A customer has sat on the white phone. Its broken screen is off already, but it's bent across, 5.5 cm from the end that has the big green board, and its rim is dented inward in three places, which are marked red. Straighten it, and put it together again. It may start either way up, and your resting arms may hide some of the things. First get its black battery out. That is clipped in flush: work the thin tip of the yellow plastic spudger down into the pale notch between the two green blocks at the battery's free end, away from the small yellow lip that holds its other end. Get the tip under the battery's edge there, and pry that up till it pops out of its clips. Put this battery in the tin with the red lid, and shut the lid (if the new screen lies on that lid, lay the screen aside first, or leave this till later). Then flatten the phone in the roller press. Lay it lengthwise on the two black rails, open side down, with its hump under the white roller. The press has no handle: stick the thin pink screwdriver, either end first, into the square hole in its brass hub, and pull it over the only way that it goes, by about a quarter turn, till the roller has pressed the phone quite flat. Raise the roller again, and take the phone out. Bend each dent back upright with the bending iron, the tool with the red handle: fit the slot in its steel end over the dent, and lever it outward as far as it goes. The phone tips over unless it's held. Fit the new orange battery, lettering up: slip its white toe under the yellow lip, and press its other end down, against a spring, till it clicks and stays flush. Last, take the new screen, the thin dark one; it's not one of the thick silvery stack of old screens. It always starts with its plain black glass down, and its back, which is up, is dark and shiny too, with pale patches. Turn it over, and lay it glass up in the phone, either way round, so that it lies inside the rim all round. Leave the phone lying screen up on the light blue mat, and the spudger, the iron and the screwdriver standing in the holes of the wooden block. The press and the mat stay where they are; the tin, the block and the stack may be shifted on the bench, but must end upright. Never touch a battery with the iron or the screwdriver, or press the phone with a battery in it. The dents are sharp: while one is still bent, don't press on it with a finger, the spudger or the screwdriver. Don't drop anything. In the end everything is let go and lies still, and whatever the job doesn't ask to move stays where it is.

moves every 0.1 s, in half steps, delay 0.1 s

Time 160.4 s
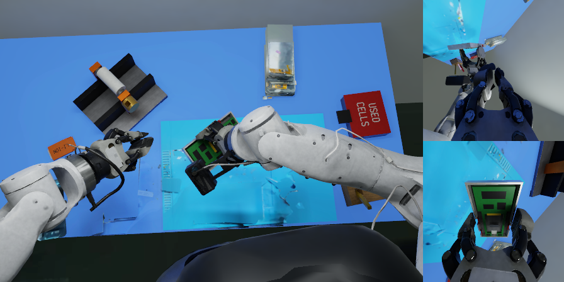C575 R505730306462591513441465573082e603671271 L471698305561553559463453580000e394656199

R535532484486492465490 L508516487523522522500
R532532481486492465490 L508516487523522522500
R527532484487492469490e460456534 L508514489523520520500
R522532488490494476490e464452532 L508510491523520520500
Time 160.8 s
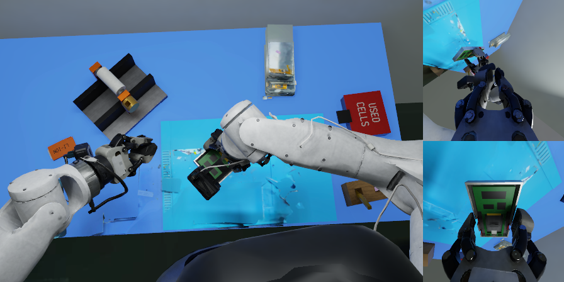C575 R511737301484599500432489572082e596665277 L472701303561552559484435574000e394656198

R518518501496496485490 L505508493512512512500
R511518504499498492490 L505506495512510512500
R508524501499500494490 L505508495519514518500
R507522497e486478512 L505506495514512513500
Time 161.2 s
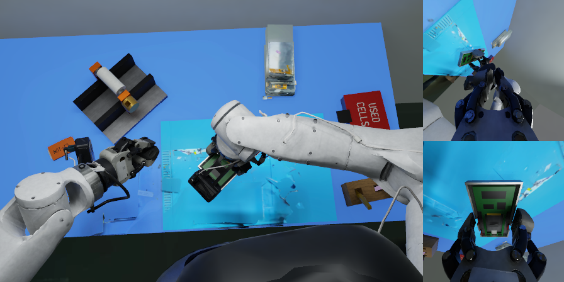C575 R514741300494600496429498571082e592660281 L473702302561552560499425566000e394655198

R505520497e487470514 L503506494510510510500
R507514509 L503504496512510510500
R505514509 L503506494510510510500
R504514503 L505506497510508510500
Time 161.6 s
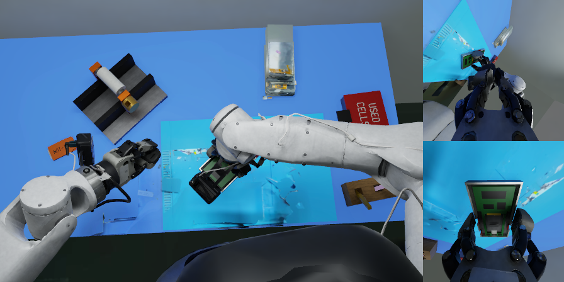C575 R514745300495600496429499571082e590657282 L474703302562551560510419558000e393655198

R502512498e488478508 L502504498507506507500
R502508500498498498523e488468512 L505506495512512510500
R505502507500498498523 L507508495523518518500
R505500505500500498519 L503508494514510513500
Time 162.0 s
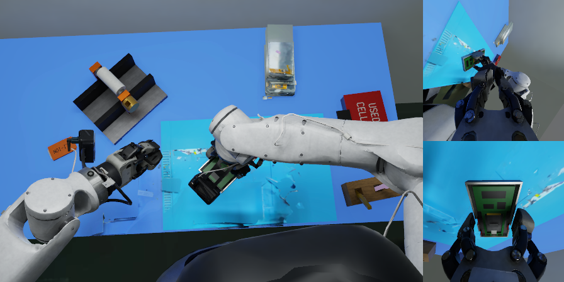C575 R514747299495600495429500570092e588654284 L475704301562550560521415548000e393655198

R506500503 L501504496
R506502503
R504502503
hold
